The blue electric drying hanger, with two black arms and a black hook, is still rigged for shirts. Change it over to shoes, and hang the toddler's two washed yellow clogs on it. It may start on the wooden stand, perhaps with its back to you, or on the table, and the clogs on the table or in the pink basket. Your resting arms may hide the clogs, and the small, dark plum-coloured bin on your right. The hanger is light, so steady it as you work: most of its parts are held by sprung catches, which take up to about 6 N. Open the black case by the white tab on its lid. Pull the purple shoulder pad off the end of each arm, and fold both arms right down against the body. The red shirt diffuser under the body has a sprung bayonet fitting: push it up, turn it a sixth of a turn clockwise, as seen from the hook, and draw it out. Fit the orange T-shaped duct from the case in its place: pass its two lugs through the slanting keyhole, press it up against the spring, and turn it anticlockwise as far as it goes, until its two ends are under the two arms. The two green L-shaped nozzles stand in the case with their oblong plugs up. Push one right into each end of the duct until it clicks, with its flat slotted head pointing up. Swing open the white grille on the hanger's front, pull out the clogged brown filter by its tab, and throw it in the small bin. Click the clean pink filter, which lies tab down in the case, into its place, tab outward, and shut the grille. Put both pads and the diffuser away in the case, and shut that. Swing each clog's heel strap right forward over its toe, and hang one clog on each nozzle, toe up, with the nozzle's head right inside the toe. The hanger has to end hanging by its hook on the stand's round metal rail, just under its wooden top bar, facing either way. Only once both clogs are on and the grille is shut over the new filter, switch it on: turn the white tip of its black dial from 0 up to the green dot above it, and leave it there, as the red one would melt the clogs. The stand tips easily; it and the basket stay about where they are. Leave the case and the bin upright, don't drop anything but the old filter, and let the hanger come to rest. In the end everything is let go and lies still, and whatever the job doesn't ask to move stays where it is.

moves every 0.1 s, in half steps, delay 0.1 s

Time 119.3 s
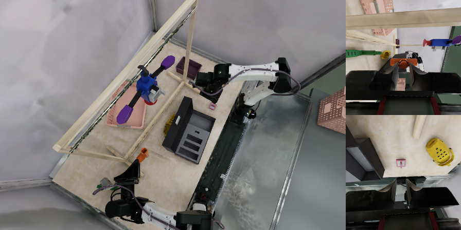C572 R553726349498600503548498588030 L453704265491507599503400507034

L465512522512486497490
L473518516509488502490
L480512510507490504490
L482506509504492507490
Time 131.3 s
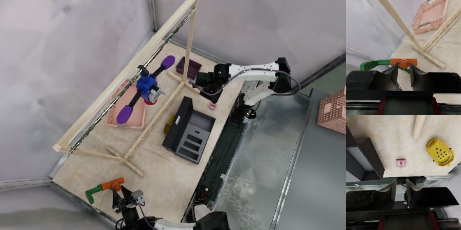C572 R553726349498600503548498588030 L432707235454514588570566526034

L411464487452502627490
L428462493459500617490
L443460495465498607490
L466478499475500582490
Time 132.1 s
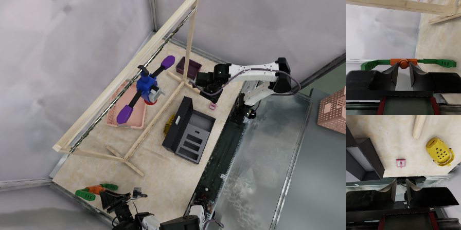C572 R553726349498600503548498588030 L416714231447504585509600502034

L500476506495502520490
L502474506496502516490
L502478506497502513490
L502478506497502511490
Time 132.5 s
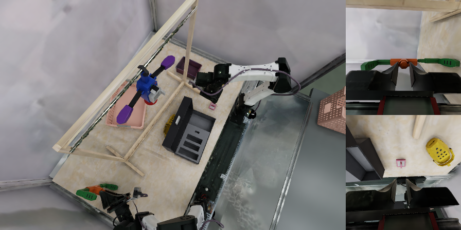C572 R553726349498600503548498588030 L416713231447502585505600501034

L500474506499502511490
L500476506498502509490
L500476506498502509490
L500478506498502509490
L500478506498502509490
L500478506498502509490
L500478506498502509490
L500478506498502509490
L500478506498502509490
L499478504498502509490
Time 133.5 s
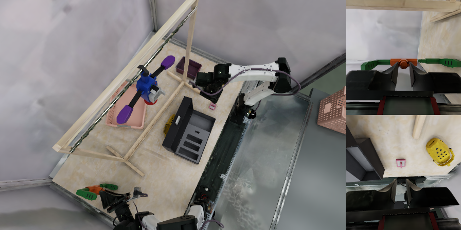C572 R553726349498600503548498588030 L416713232447502585504600500034

L500480500498502507490
L500482500498500507490
L499482498498500507490
L499482498
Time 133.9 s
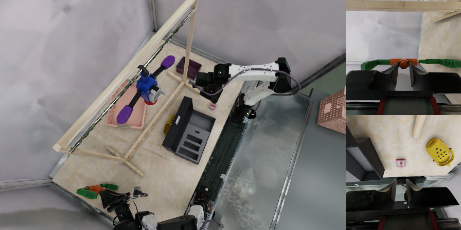C572 R553726349498600503548498588030 L416713232448501585503600500034

L499482498
L500482500
L499482498
L498484501
L498486499
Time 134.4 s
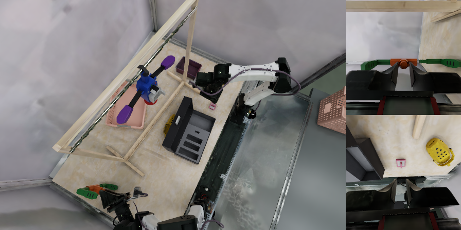C572 R553726349498600503548498588030 L416712232448501585502600500034

L498486499
L498486501
L498486499
L498486499
L498486499
L498486499
L498486499
L498486499
L498490501
L500494500
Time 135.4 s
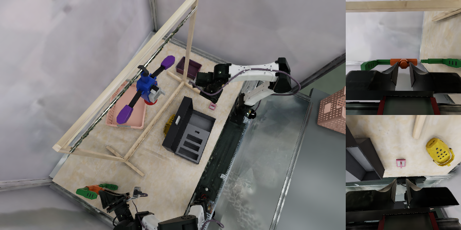C572 R553726349498600503548498588030 L416711232448501585500600499034

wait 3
L501514502501502498490
L504522505
L504528505501502496490
L504528505
L504538507502502493490
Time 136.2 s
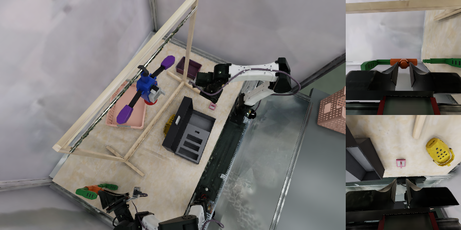C572 R553726349498600503548498588030 L416710232448500585498600499034

L504544507502500493490
L504550507502500493490
L504548505502500491490
L505544503501498489490
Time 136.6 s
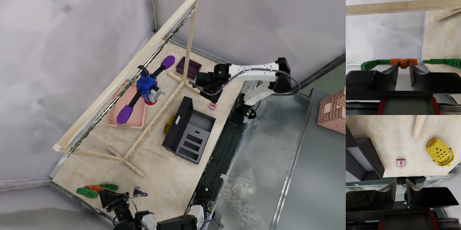C572 R553726349498600503548498588030 L416710233448499585497600499034

L504540501501498489490
L504538501501498489490
L504534501502500491490
L504530501502500493490
L504530501502500493490
L504530499502500491490
L504532499502500491490
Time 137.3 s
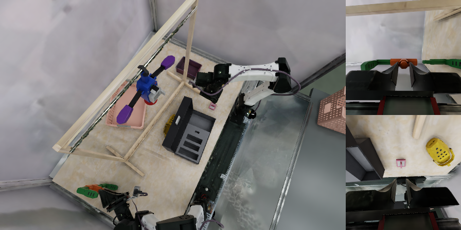C572 R553726349498600503548498588030 L416710233448499585496600499034

L504534499502500491490
L504534499502500491490
L504534499502500491490
L504534499502500491490
L504534499502500491490
L504532501502500491490
L504526499502500491490
L502512499
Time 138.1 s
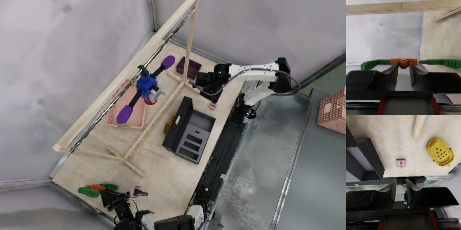C572 R553726349498600503548498588030 L416714233448500586499600499034

hold
hold
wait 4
L504508501
L507514502501502496490
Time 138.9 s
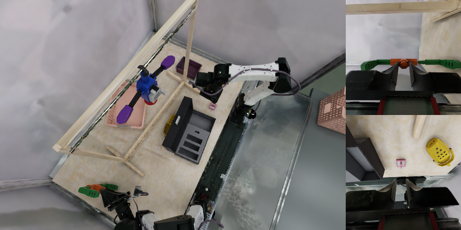C572 R553726349498600503548498588030 L416714233448500586499600499034

L501514498501504498490
L495510495501504502490
L495512495501506504490
L495508497500508506490
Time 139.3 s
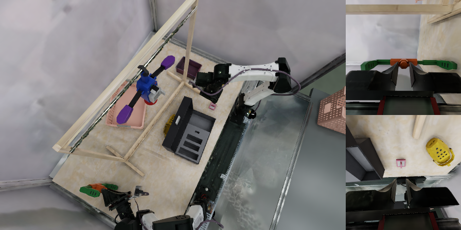C572 R553726349498600503548498588030 L417718234449501586502600500034

L495498495500506506490
L495490495500506508490
L492486494498504509490
L492486494498504509490
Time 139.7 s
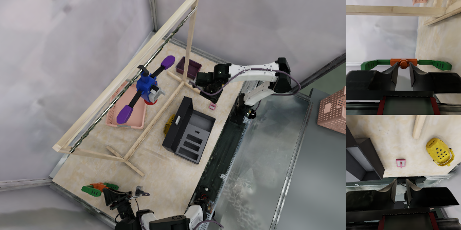C572 R553726349498600503548498588030 L417720234451501587503600501034

L492486494498502509490
L492486494498502509490
L492486494498502509490
L493488496498500507490
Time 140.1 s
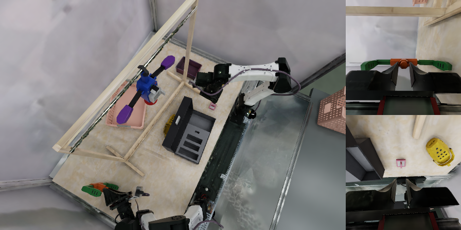C572 R553726349498600503548498588030 L417720234452501588503600501034

L495490495498500507490
L495490495498500507490
L495490495
L495490495
L495490495
L495490495
L495490497
L495490497
L498494499
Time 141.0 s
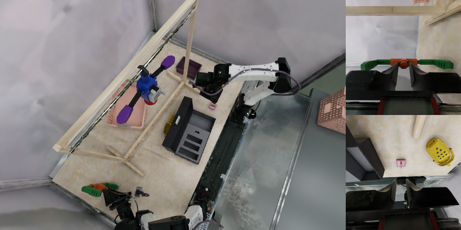C572 R553726349498600503548498588030 L417719233452500588501600500034

L498496499
L498496499
L498496499
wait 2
L498504499
L498512501
L500528500502500493490
L502542499505500486490
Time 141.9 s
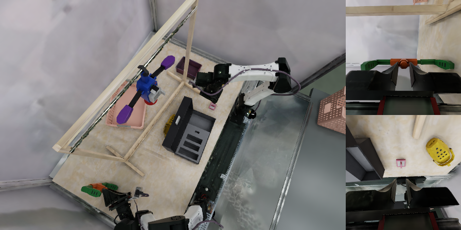C572 R553726349498600503548498588030 L416720233452500588500600500034

L504546501505500480490
L504548501506498476490
L506562500508498467490
L508576500509498458490
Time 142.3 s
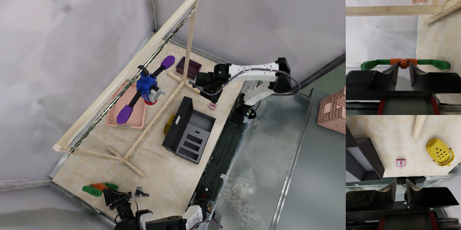C572 R553726349498600503548498588030 L416722233452500588500600500034

L510582499510498454490
L513582501510496452490
L513582501510496452490
L513582501510496452490
L513580501510496452490
L513580501510496452490
L510558499508498467490
L506538500505498480490
L504518499502498493490
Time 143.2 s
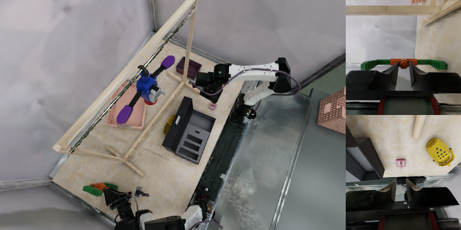C572 R553726349498600503548498588030 L416723233453500588501600500034

L502500499499498504490
hold
hold
hold
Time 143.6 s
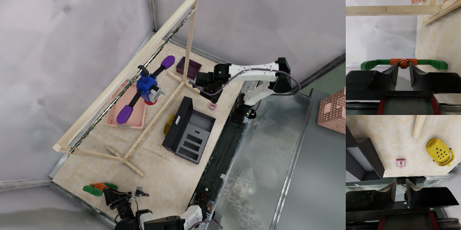C572 R553726349498600503548498588030 L416723233453500588500600500034

hold
hold
hold
hold
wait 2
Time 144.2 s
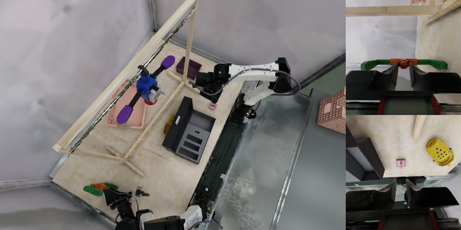C572 R553726349498600503548498588030 L416723233452500588500600500034

hold
hold
R504468499504500501540 L501490502
R506436500510502499540 L502478501501500496490
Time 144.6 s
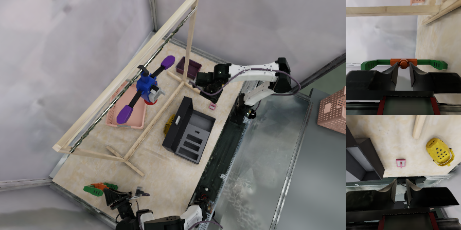C572 R553726349499600503548498588035 L416723233452500588499600500034

R522424511540508504540 L501444502499500498490
R537426521571514510520 L496410501
R525434531591516529516 L505398505500500492490
R497428542597518552507 L510398508500502485490
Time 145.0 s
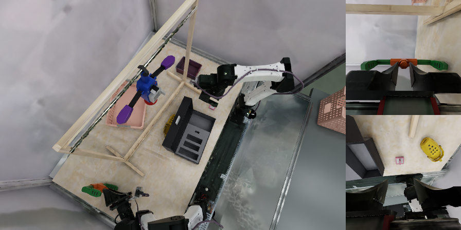C572 R555716346493597523546483587087 L417718233451502587504600500034

R449420541587518578500 L520418513499502475490
R413410532578514595500 L529438515499504467490
R378396502560506606500 L541456522500504461490
R352380474546498614500 L551464528499506459490
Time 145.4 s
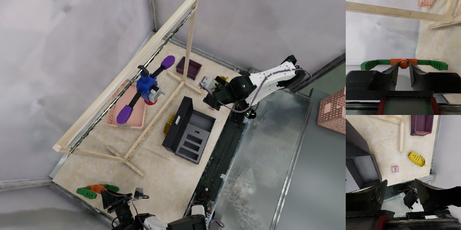C572 R548707346462575553553471580087 L421709233451508587518598501034

R345374449530496612500 L563468535499508457490
R345368434521496606500 L572468536497508457490
R358372427513498594500 L583472538496510455490
R365374425508498583500 L593478539494510454490
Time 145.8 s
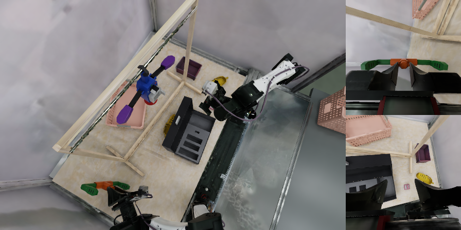C572 R528694336430545555555486582087 L430707237455520587540592500034

R381378427505498571500 L606486540493512450490
R390380432503498565500 L617492543490514447490
R400384438503500557500 L632500543489516443490
R408388442504500553500 L643504544486518440490
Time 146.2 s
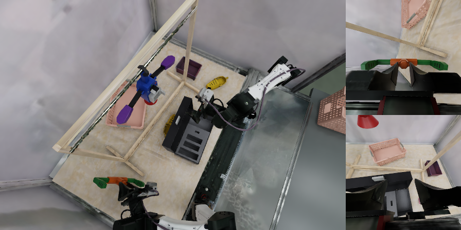C572 R512684324417524550552498586087 L444708242466534587562578494034

R414392449503500549500 L660516539480520433490
R417394454504500546500 L674522538476522426490
R424396463504502545500 L688536530467526416490
R430394471506504544500 L697548523459528410490
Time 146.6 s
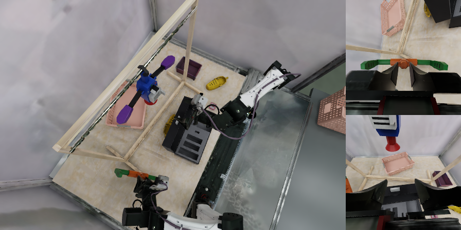C572 R501676317413510548548502588087 L463713247485551585581556481034

R438398484508506544500 L683556510455526413490
R444400491509506541500 L664560501453524418490
R450402505513510542500 L618546493462514436490
R454404515513512542500 L587532491470508452490
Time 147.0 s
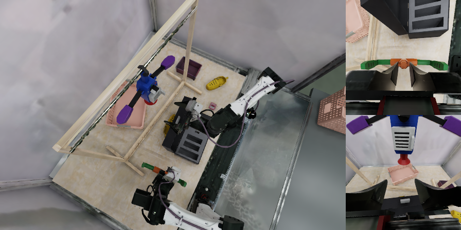C572 R491668311412494547547502588087 L487723251519568571590517459034

R465410524517514541500 L556512491481502468490
R472414526519514540500 L542500495490500478490
R483420529516514537500 L534494497495500481490
R491428529516512535500 L529490500500500484490
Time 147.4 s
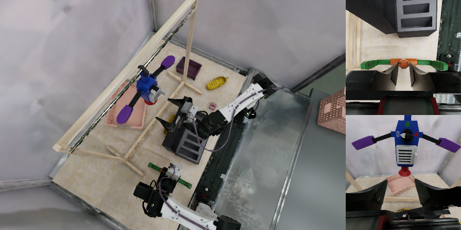C572 R484662314417479552553499585087 L492727249528572563590504456034

R501438525512510530500 L530490502500500485490
R503446520509506525500 L528490503500500485490
R504454514505504519500 L528488503500500485490
R502462508502500516500 L528488503502500485490
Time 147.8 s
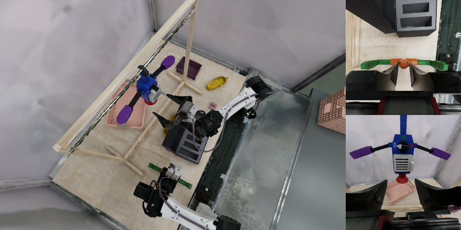C572 R483657317423468554558499582087 L492727249528573563590503456034

R501468504501500512500 L528488503502500485490
R499476502501498510500 L528488503502500485490
R498480501502498508500 L524484506503500489490
R498486501500498506500 L521482507506500490490
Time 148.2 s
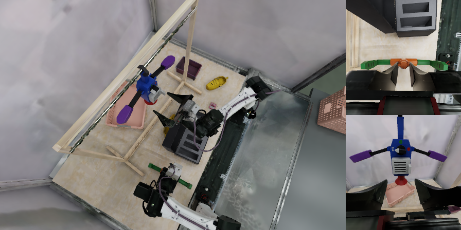C572 R484656317423466555558500581087 L492727249528573562590502456034

R498486501500498506500 L519482507506500490490
R498486501502498506500 L517482508506500492490
R498486501502498506500 L517482508506500492490
R498486501500498506500 L515482508506500492490
R498486501502498506500 L515482508506500492490
R498486501500498508500 L515482510506500492490
R498486501500498506500 L515482508506500492490
R498486501502498506500 L515482508506500492490
R498486499502498506500 L515482508506500492490
R498486501502498506500 L515482508506500492490
R498486501502498506500 L515482508506500492490
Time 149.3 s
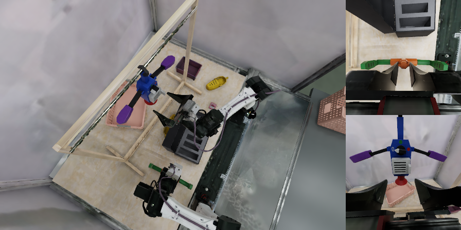C572 R484656317423466555558500581087 L493727249529573562590501456034

R498486499502498506500 L513482509507500494490
R498486499502498506500 L509482510507500496490
R498486501502498506500 L505486511506500498490
R498486501502498506500 L501488510
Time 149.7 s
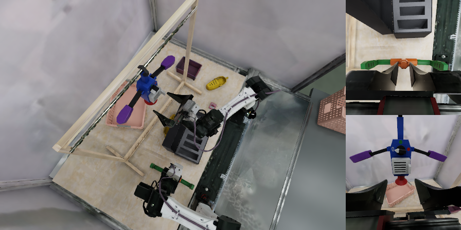C572 R484656317423466555558500581088 L495726249531571563590499456034

R498486501502498506500 L500488508
R498486501502498506500 L498488509
R498486499502498506500 L498488509
R498486501502498506500 L498488509
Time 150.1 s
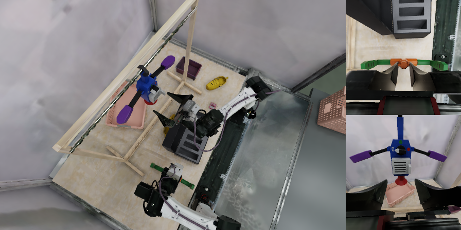C572 R484656317423466555558500581088 L495726249532571562590498456034

R498488501500498506500 L498488509
R498490501 L498488509
R498490501 L498490507
R498490501 L499492504
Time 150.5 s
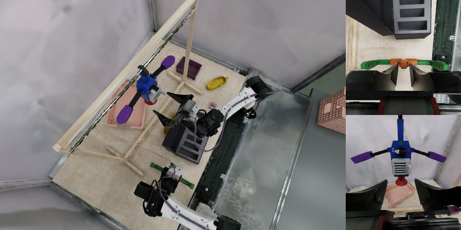C572 R484655317424465554558501582088 L494725250531571563590499456034

R498492501 L501496502
R498492501
R498492501
R498492501
R498492501
R498492501
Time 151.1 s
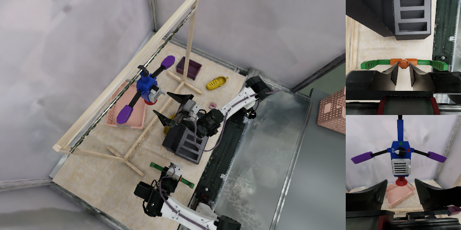C572 R484655317424465554558501582088 L494725250531570564590499456034

R498494501
R498496499
hold
hold
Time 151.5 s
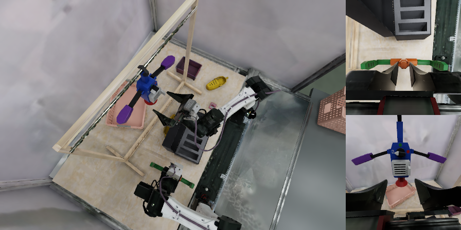C572 R484654317424464554557502582088 L494725250531570564590500456034

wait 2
L500508500502500499490
L502518499
L502534499503500497490
L502548499
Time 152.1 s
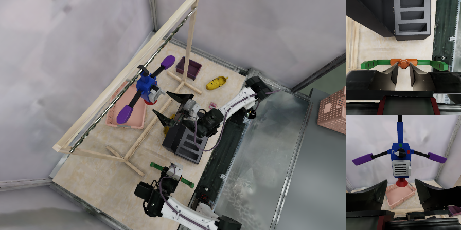C572 R484654317424464554557502582088 L495725250532570564590499456034

L501548498
L498546499
L494542500
L496544499
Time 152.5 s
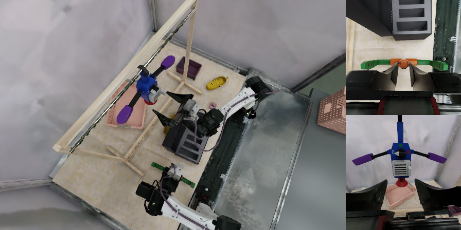C572 R484654317424464554557502582088 L496730250532569565590499456034

L498538499501500498490
L497532497
L497530497
L499530496
